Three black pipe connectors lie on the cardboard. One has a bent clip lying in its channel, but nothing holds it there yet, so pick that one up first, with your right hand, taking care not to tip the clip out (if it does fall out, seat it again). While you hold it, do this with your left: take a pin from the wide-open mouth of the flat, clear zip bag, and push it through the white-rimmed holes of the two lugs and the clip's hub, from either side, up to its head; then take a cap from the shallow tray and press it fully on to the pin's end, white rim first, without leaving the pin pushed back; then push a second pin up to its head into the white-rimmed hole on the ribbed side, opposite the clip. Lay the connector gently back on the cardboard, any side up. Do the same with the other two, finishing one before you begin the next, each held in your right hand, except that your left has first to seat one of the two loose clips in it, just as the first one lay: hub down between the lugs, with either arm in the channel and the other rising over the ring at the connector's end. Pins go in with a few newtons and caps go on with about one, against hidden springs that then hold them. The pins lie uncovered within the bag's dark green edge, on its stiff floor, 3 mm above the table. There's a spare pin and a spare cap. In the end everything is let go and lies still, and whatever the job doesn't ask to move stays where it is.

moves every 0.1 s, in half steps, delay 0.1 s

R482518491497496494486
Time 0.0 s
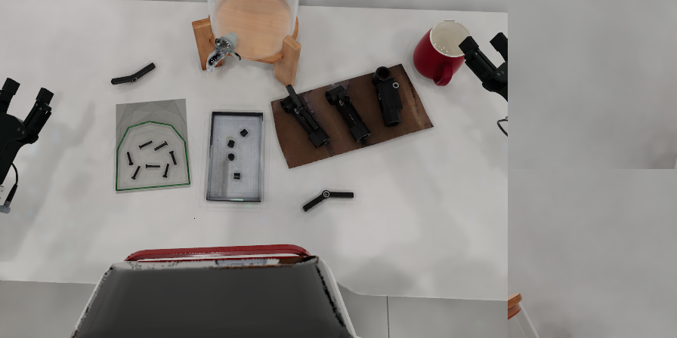C573 R578638339461509592586538533062e573621226 L417649327536489593589473463062e420622229

R466538482496494489486
R453552476493492485491
R450552472493490485500
R451552474493490485500
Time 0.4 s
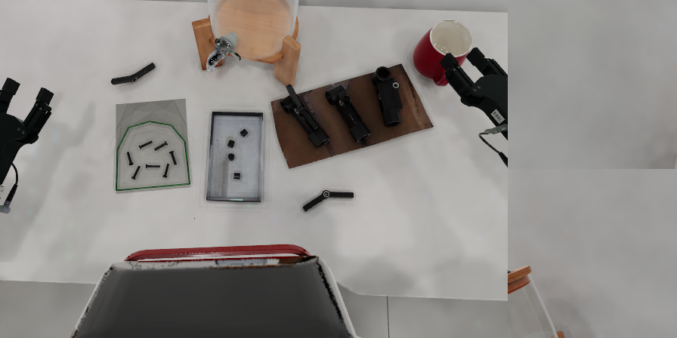C573 R573644336459514590588532535049e571621225 L417649327536489593589473463062e420622229

R469534483497494492500
R469534483496494491500e500500476
R461544477494492487500e499498470
R452554472493490485500
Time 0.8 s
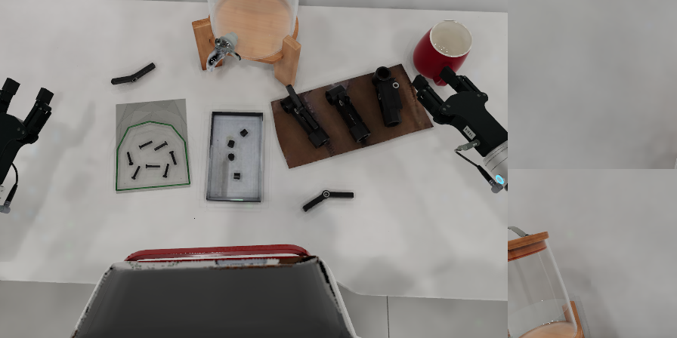C573 R564654332455522586588525540048e568622221 L417649327536489593589473463062e420622229

R472532483496496491500
R469532483494496491500
R462544478496492487500e498498476
R448554473493490485500e499498474
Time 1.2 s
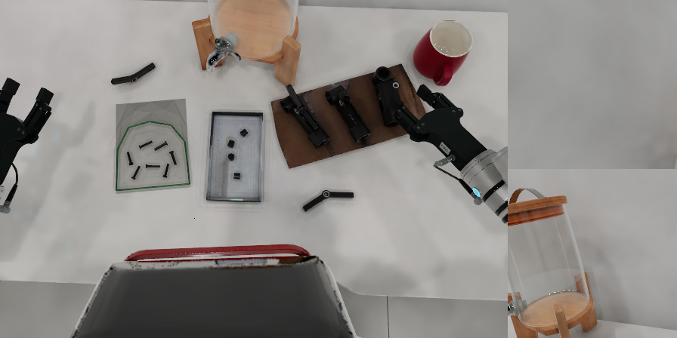C573 R558660328454528584588519543048e566622218 L417649327536489593589473463062e420622229

R472534481494496491500
R472532483496494491500
R462544478496492487500
R448554473493490485500e496496478
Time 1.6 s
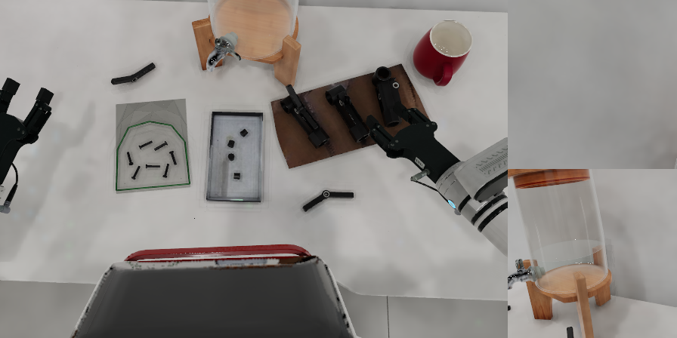C573 R549670324451536580587512548048e565622214 L417649327536489593589473463062e420622229

R467532484496494491500e513494479
R474530482496496491500
R474534482496496489500
R464536480494492491500
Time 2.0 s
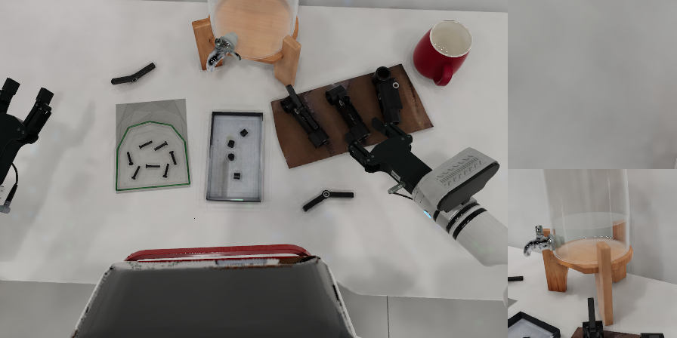C573 R542677320451542576586506551048e565622211 L417649327536489593589473463062e420622229

R471528485497494492500e515494491
R477524488497496492500e523492490
R490516490
R493510493499498496500
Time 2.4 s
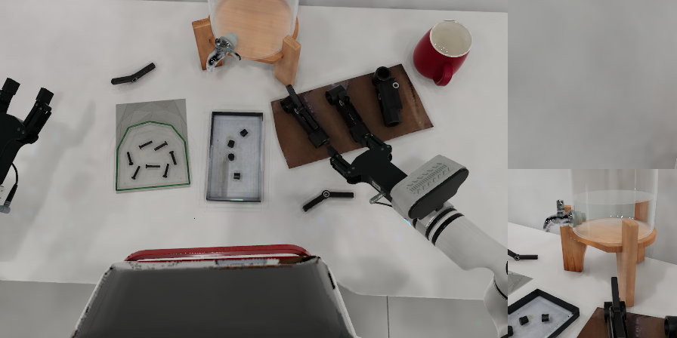C573 R536683317451547573584503554048e566621209 L417649327536489593589473463062e420622229

R493512493
R488514492497498496500e520494496
R489512494e526492497
R493510493499498496500
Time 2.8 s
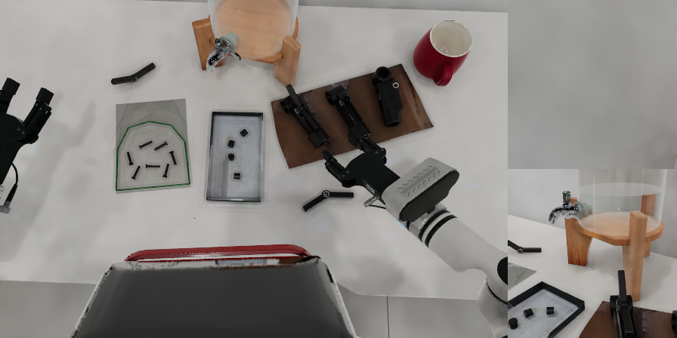C573 R535685316451548572583502555048e567621209 L417649327536489593589473463062e420622229

R491512494499498496500
R491510494
R493506497e514496501
R498504498e516496501
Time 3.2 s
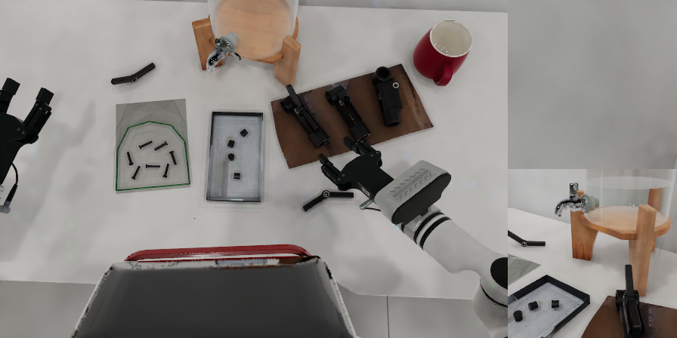C573 R533687315451549572583500556048e568620209 L417649327536489593589473463062e420622229

hold
hold
hold
R494510513
R487520527
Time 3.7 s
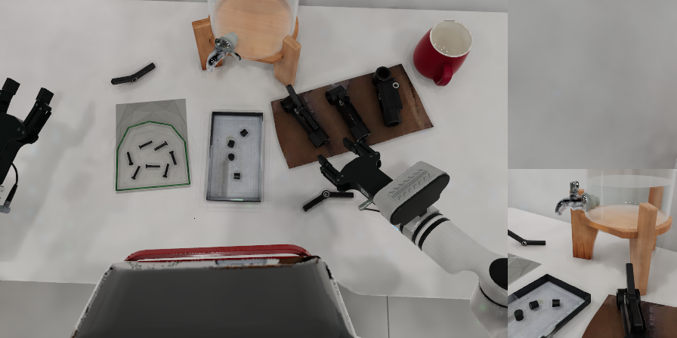C573 R533688315451550572583500556048e570620209 L417649327536489593589473463062e420622229

R482520534
R481516532e500506536
R485514527e506504531
R489510516
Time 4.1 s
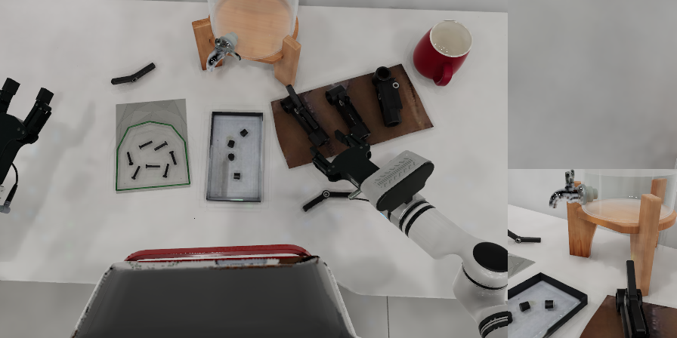C573 R530692321451550572583500556048e569621216 L417649327536489593589473463062e420622229

R492510512
R492510512
R490508512
R490506512
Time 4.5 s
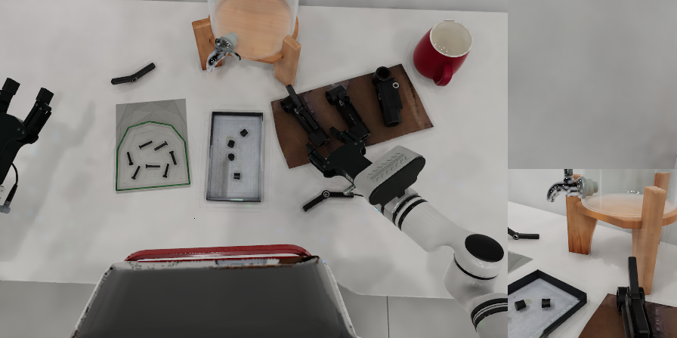C573 R529694323451550571583500556048e569622220 L417649327536489593589473463062e420622229

R494502509e510498512
R494502509e512498512
R495508507
R495506505
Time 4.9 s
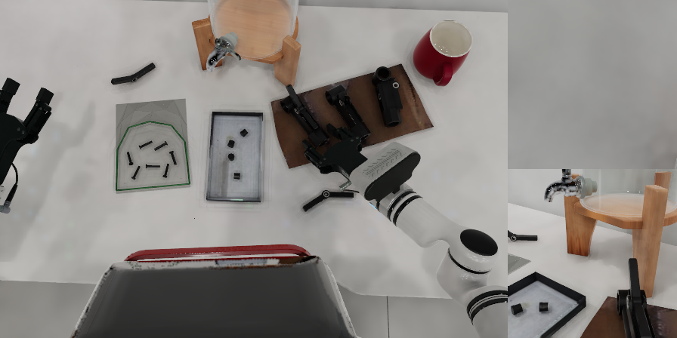C573 R527695325451550572583500556048e569622222 L417649327536489593589473463062e420622229

R496500503500500500460
R498498502500500500460
R498498500500500500464
R500500500500500500471
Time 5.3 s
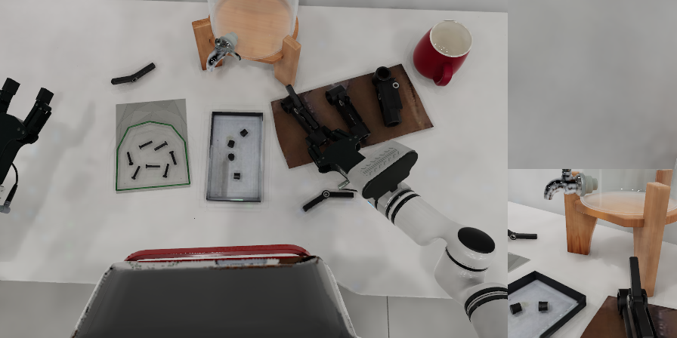C573 R527696326451550572583500556030e569622223 L417649327536489593589473463062e420622229

R500500500500500500471
R500500500500500500471
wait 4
R500488500 L508514486493500505460
R500476500 L515530473484502513460
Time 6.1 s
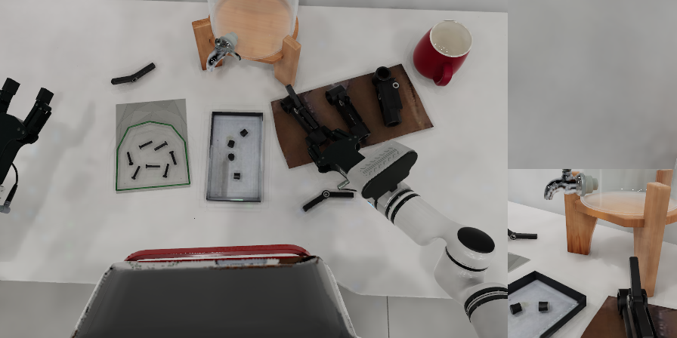C573 R527695326451550572583500556030e569622223 L417649327536490593589474463056e421623228

R493470493500496500490 L525548459477502516464
R485470486 L528554452475502519483
R485478486500496498490 L522542462480500516493
R471488475500490498490e526490495 L519542460480500516500e519494434
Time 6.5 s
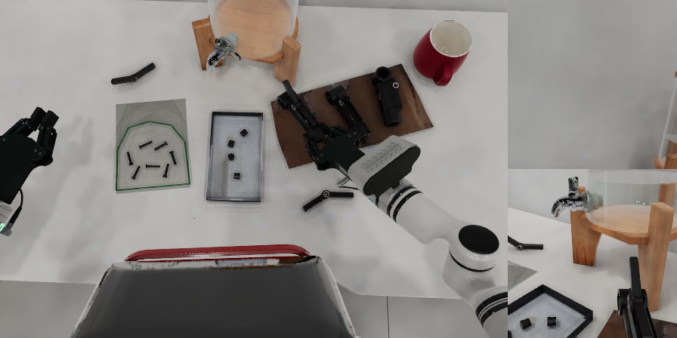C573 R525690325450550571582501557030e574620220 L422657320538508592591479464015e429624219

R455494465498486500490 L520548454477500518500
R457494467498488500490 L509540458480498516500
R457496467498488500490 L509540462480500516500
R450500460498486500490 L519544458477502516500
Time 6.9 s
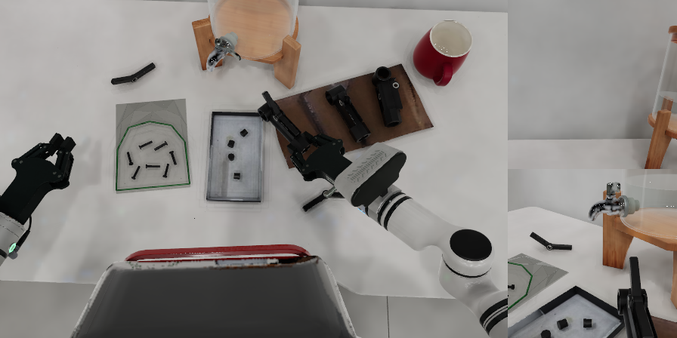C573 R517688319444551566577501564030e577619220 L426665312537525589593485466014e433622207

R449500463498486500490 L517540460479500516500
R447498467496486501490 L515542459479500518500
R442496470496484501490 L520548452475500519500
R449494475500484500490 L515540461480500516500
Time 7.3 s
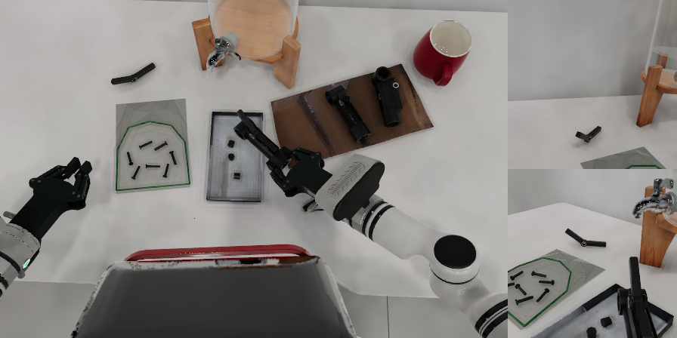C573 R506688312438552559570504571030e579618221 L431673304534544583594490466014e436619198

R447496485500484500490 L513540461481502518500
R438498493496482501490 L518546456477502520500e505480462
R442496496498484500490 L515538461480502516500e498480466
R445496508500484500490 L505528469486500513500
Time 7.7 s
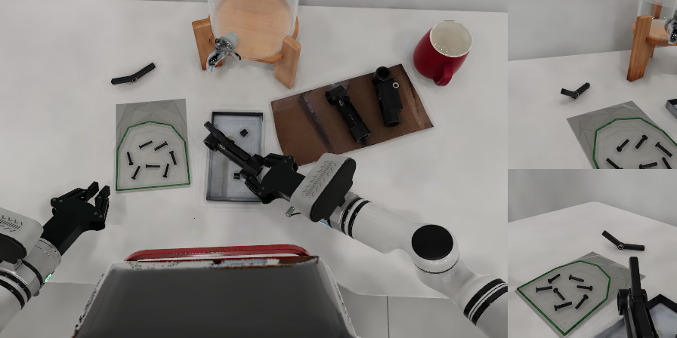C573 R495688309432553550562506578030e579618228 L436682296530559575594496466014e438616191

R436498516498482500490 L504524475488500512500
R438492515498484502490 L509518482491502508500e491490485
R444492514498486502490 L503508491497500505500e472490483
R450496517498488502490 L495504495
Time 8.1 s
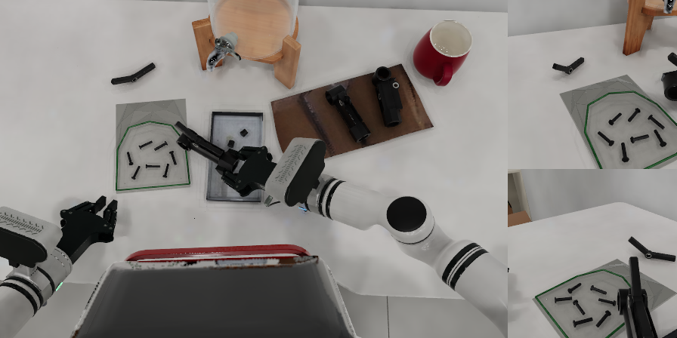C573 R485687311427553543554506584030e576618238 L437686292527566570594499466014e439614189

R452492517498490502490 L495502497
R461494511498492502490e479494540 Le468492492
R469494510498492502490 Le457490489
R483498505 L496500499
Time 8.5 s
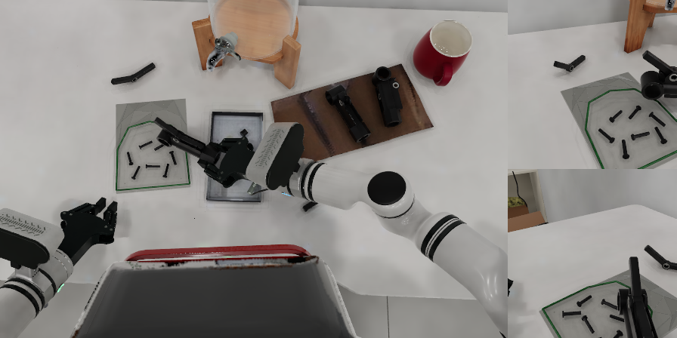C573 R477687314424553536547508588030e571617247 L437686292525566570594500466014e434613186

R482496503500496500490
R483496505 Le469492495
R480496504498496502490 Le460490495
R482498503498494502490 L496500499
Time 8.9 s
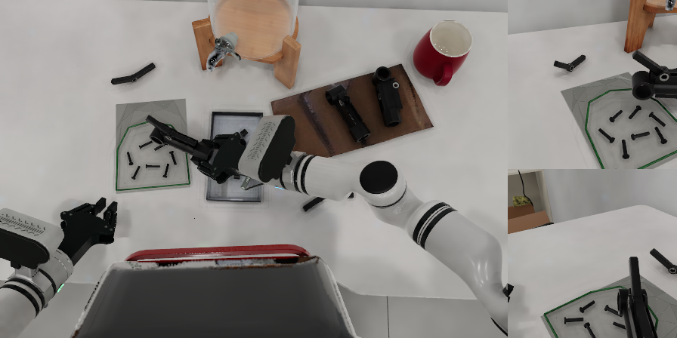C573 R474687315423554534545508589030e569616250 L437686292525566570594499467014e429612185

R483496505
R481494506500496500490
R486496501 Le478496500
R494496499 Le478496500
